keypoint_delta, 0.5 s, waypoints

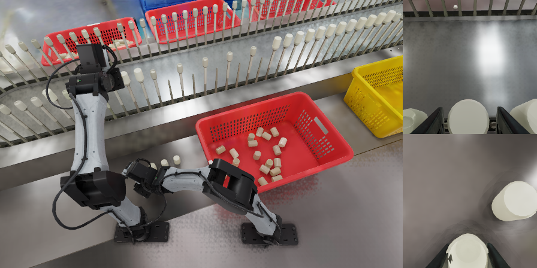R -258 843 301, -52 81 27, 45 -1 89, 27. L -327 520 556, -25 62 74, 95 1 31, 43. Camera 874, -2 84 54, 100 2 0

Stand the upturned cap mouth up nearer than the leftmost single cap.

R500500500502500504498500496 L499500501495499499504500501
